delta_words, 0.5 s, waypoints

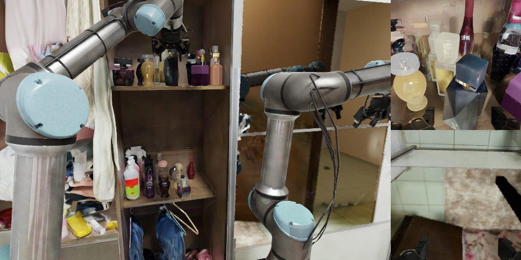R 742 217 1014, -11 88 47, -97 1 -24, 88. L -101 -67 988, -10 64 76, 99 0 13, 75. Camera 634, 0 22 97, 100 0 0

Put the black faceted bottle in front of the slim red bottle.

R tipaway 0 L left 3 down 26 away 39 cw 6 close 1
